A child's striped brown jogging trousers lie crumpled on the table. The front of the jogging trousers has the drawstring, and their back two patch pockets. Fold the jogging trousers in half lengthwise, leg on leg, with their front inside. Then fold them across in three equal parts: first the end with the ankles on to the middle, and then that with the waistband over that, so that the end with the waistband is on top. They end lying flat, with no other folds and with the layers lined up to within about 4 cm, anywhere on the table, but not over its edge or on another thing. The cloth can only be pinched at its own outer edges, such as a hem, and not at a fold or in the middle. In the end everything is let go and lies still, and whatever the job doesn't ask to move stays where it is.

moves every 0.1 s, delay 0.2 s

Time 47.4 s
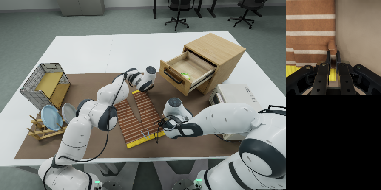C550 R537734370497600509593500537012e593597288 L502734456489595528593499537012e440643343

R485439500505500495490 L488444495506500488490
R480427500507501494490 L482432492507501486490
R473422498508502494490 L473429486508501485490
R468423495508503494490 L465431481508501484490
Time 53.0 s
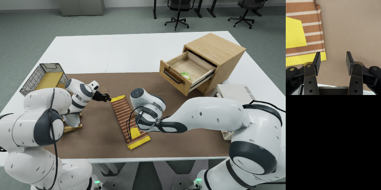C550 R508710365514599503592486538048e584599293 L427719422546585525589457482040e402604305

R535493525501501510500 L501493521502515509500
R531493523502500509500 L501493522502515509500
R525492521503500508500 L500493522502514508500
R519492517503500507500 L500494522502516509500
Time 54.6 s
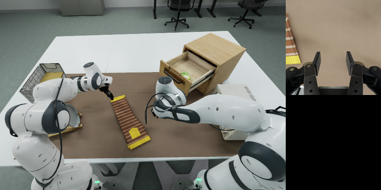C550 R527708377500600500593500537048e592597287 L432720428518598500562489422050e401609318

L496495519502507504500
L495494517502504503500
L495494517503502503500
L496493516503501502500
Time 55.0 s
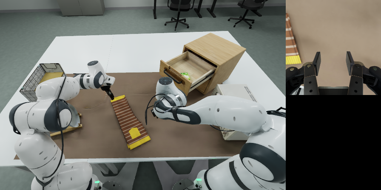C550 R527708377500600500593500537048e592597287 L433720429514599499556491417050e402611321

L496493515503501502500
L498494513
L498497509
L499499505
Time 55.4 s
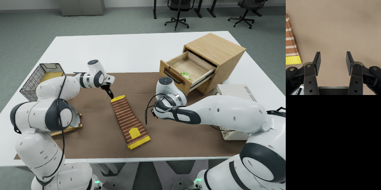C550 R527708377500600500593500536048e592597287 L432719432513599501555493417050e402611321

hold
hold
hold
hold
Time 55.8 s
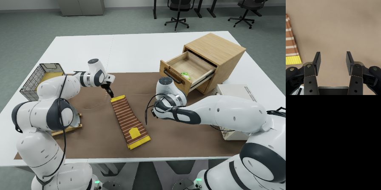C550 R527708377500600500593500536048e592597287 L431718434512599501555494417050e402612322

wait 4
L503502501500502501500
L506504503500504502500
L514510508500508504511
L521515514500511506511
L527522519500513507517
L528526521500513507507
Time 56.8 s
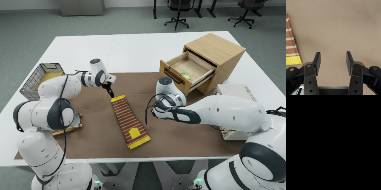C550 R527709377500600500593500536048e592597287 L433720435508600501549497413061e404613325

L522522518500510505507
L514522515499506503500
L506521511499503502500
L502519509
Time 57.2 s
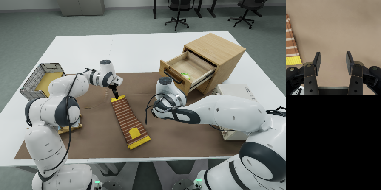C550 R526709377500600500593500536048e592597287 L441727438502600500538499407068e406618331

L502517507500501501500
L503514506
L504512506501501500500
L504511506
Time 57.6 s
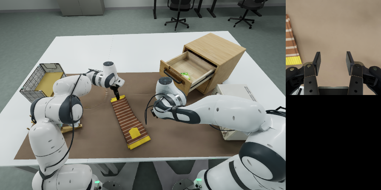C550 R526709377500600500593500536048e592597287 L441732439500600498536498407068e407621335

L504511507502501500500
L504512508
L504510507
L504507507
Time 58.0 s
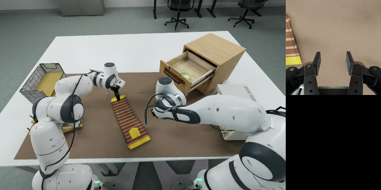C550 R526709377500600500593500536048e592597287 L442734440499600498535498406068e407622336

L504504507
L503503506
L503503506
L503503506
